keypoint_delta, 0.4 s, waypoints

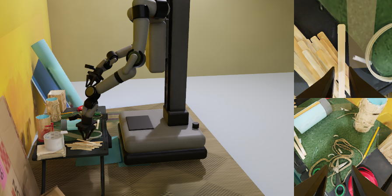R -369 641 1971, -46 65 -61, -81 -1 59, 34. L -324 791 1553, -12 99 7, 50 0 86, 20. Base. Camera 820, 0 34 94, 100 0 0

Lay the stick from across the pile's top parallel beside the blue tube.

R500500500496500503503500498 L499503501503500504498500497 B500500500
